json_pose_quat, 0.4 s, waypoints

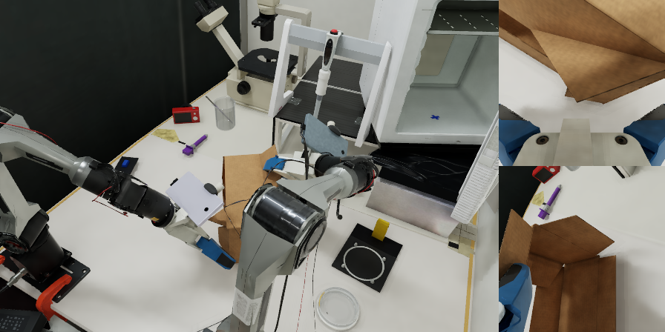R 411 -131 166, 35 78 -52, 44 -63 -64, 2. L 220 -84 46, 47 -38 -79, -41 -89 19, 0. Camera -208 -416 820, 63 35 -69, 48 -88 -1
{"right": {"position": [0.411, -0.131, 0.166], "rotation": [0.412, -0.863, -0.130, -0.262], "gripper": 0.002}, "left": {"position": [0.220, -0.084, 0.046], "rotation": [0.153, 0.930, -0.175, 0.284], "gripper": 0.000}}

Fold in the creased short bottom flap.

{"right": {"position": [0.411, -0.131, 0.167], "rotation": [0.408, -0.866, -0.132, -0.257], "gripper": 0.000}, "left": {"position": [0.236, -0.073, 0.044], "rotation": [0.175, 0.922, -0.179, 0.295]}}
